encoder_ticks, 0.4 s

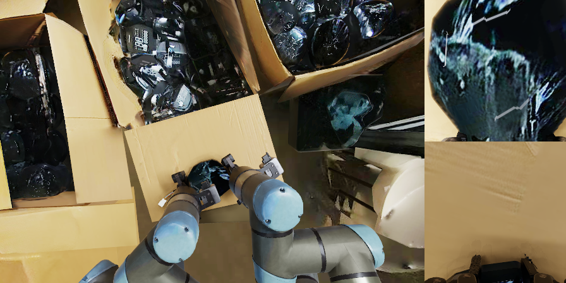R joints 93 -91 132 -130 -80 243, 371 -24 265, -3 17 -98, -87 -49 -6, 39. L joints 47 -98 142 -134 -90 -152, 325 102 245, 0 1 -100, -94 -34 0, 59. Camera 532 28 944, -10 0 -99, -4 -100 1
3101,1009,3553,568,1136,4814,39,2584,929,3664,526,1026,315,59

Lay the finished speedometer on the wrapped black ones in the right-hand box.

3103,1003,3559,570,1139,4815,39,2583,929,3664,522,1024,314,59
